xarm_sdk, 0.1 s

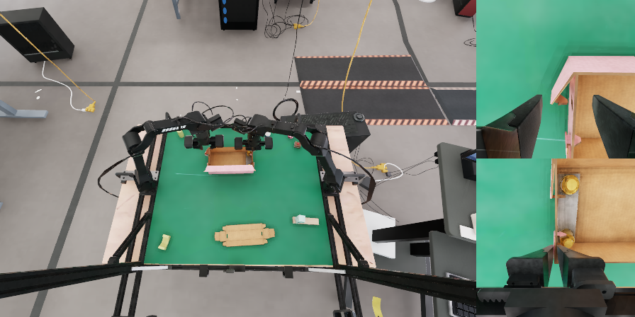R 185 -70 64, 0 1 -100, -2 100 1, 5. L 180 167 89, 0 0 -100, 3 -100 0, 39. Camera -302 -5 1027, 41 1 -91, 1 -100 -1
right.set_servo_cartesian([185.2, -70.3, 63.5, 179.7, 0.3, -179.0])
right.set_gripper_position(52)
left.set_servo_cartesian([180.2, 167.0, 88.6, -180.0, 0.0, 1.9])
left.set_gripper_position(413)

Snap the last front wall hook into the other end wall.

right.set_servo_cartesian([185.2, -70.3, 63.5, 179.8, 0.2, -179.0])
right.set_gripper_position(0)
left.set_servo_cartesian([181.4, 166.5, 87.6, -180.2, -0.2, 1.2])
left.set_gripper_position(416)
